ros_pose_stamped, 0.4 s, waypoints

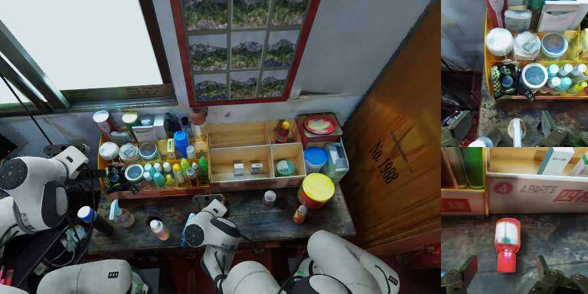R 291 2 97, 52 -22 -82, -10 -98 20, 77. L 343 442 387, 45 -1 -89, 1 -100 1, 88. Camera -93 -8 1179, 55 -2 -83, -7 -100 -2
right_pose: {position: {x: 0.2907, y: 0.0018, z: 0.0970}, orientation: {x: 0.955, y: -0.019, z: 0.275, w: 0.109}}
right_gripper: {position: 0.0774}
left_pose: {position: {x: 0.3435, y: 0.4421, z: 0.3866}, orientation: {x: 0.973, y: 0.004, z: 0.231, w: 0.005}}
left_gripper: {position: 0.0878}

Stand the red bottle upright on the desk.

right_pose: {position: {x: 0.3007, y: 0.0011, z: 0.0830}, orientation: {x: 0.949, y: -0.029, z: 0.294, w: 0.108}}
right_gripper: {position: 0.0775}
